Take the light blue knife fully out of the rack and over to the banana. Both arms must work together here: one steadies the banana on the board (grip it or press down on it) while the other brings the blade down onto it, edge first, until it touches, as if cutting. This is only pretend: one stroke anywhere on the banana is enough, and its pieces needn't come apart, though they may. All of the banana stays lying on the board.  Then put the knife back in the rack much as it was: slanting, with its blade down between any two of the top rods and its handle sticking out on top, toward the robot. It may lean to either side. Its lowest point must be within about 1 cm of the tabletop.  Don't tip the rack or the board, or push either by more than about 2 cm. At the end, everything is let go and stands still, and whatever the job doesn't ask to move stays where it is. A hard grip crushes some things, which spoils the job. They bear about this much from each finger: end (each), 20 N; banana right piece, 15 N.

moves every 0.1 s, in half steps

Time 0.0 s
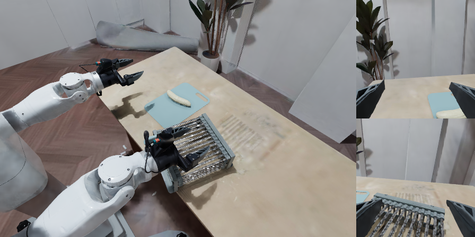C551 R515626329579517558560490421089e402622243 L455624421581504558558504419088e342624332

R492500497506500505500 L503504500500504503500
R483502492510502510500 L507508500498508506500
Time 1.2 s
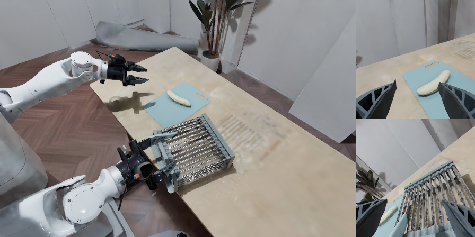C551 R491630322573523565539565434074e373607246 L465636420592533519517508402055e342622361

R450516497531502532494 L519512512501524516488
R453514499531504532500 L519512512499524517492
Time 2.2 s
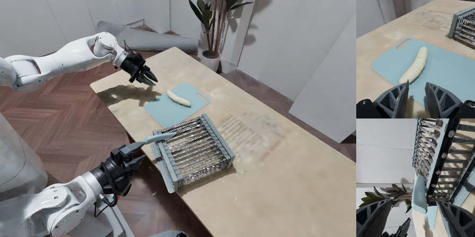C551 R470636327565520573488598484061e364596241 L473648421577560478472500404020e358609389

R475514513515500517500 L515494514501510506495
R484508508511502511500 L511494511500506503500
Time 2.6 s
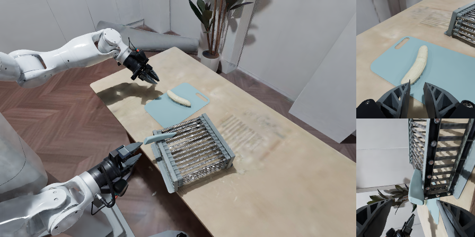C551 R467638328565519574481598491061e365595239 L475647422575561475468500405017e362606391

R495502504 L503498500
hold
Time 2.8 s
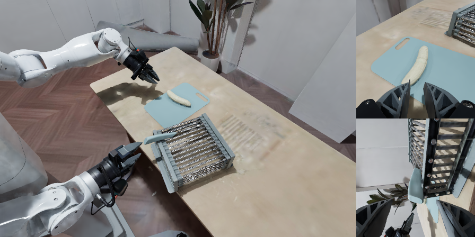C551 R467638328564519574481598491061e365595238 L475647423575561475468500405017e362606392

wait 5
R515500517499500502495
R528502532497498500495
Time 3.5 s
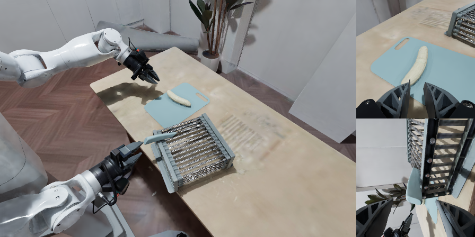C551 R468638330564521574480597489058e367598239 L475647422575561475468500405017e362606392

R534500538500500500491e534546511
R528502532501500498493e535540504
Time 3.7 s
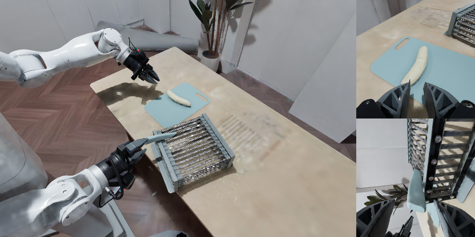C551 R472639333564521574480598490052e370602240 L475647422575561475468500405017e362606392

R521502529
R519504522
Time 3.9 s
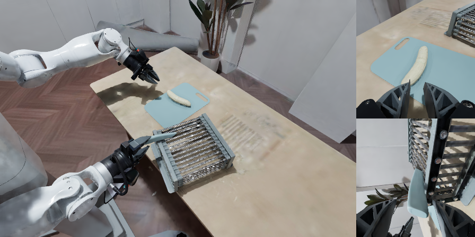C551 R474639336564520574481598490050e372605241 L475647422575561475468500405017e362606392

R513502515
R510502513499500502495
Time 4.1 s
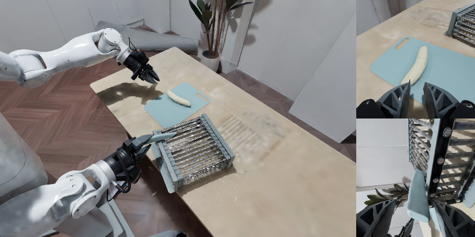C551 R475639337563520575481598489049e373606242 L475647422575561475468500405017e362606392

R509502512499500502495e518514496
R511502511e520514493
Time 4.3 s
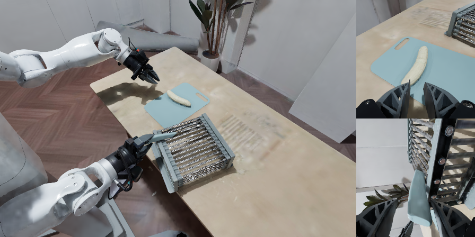C551 R476640339564521574480598489046e375607242 L475647422575561475468500405017e362606392

R509504512
R509502512
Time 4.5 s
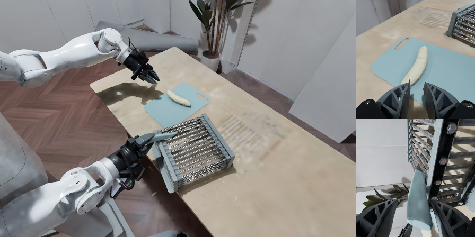C551 R477640339563521574481598489046e376608242 L475647422575561475468500405017e362606392

R507502508
R503502502500500500460
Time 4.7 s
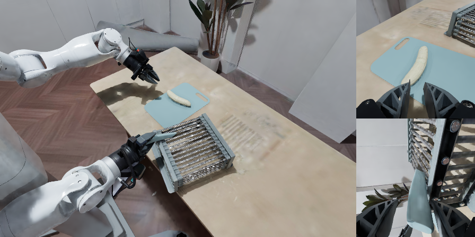C551 R477640340563521575481598489046e377609243 L475647422575561475468500405017e362606392

R500502500500502500460
R500500500500502500469
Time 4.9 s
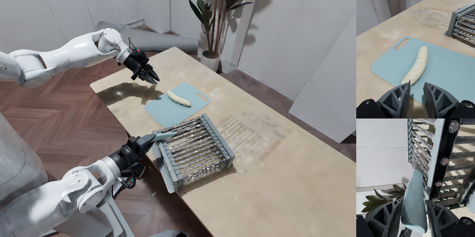C551 R477640340564521574481598489030e377609243 L475647422575561475468500405017e362606392

R500498500500500500472
R500500500500500500472
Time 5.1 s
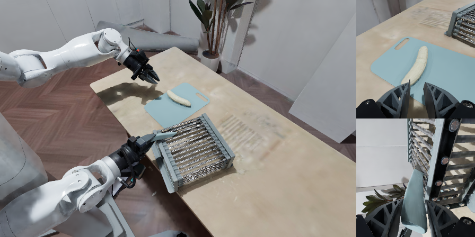C551 R477640340564521574481598489030e377609243 L475647422575561475468500405017e362606392

R501500498500500500472
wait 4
R499478502498502506490
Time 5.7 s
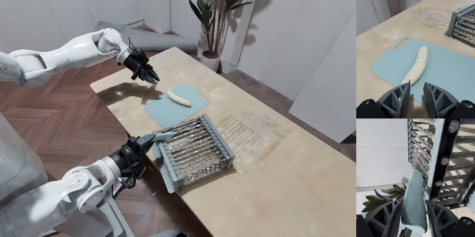C551 R477640340564522574480597489030e377609243 L475647422575561475468500405017e362606392

R496458505496504512490
R486440502500506510490
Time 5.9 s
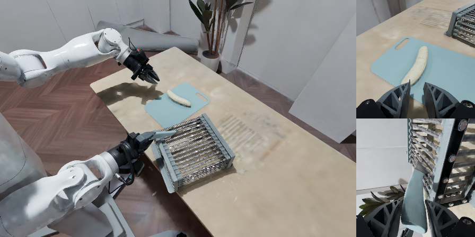C551 R477635340564526573475596487030e374608244 L475647422575561475468500405017e362606392

R478430499502506507490
R461442488505504496490e479464459
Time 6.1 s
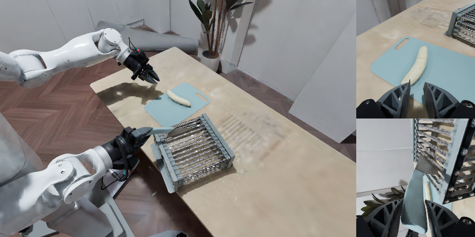C551 R475628340566525571474596489030e372605243 L475647422575561475468500405017e362606392

R472466491506502492490e503480447 Le502498501
R460484490504496488490
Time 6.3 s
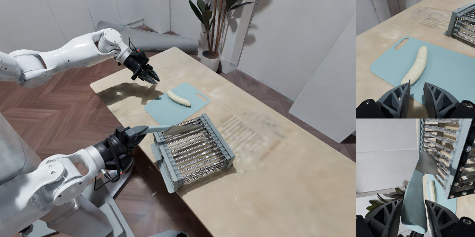C551 R472626339566523571476597491030e372603239 L475647422575561475468500405017e362606392

R468482493508498476490 L508502499
R470500492511498473490 L515504497
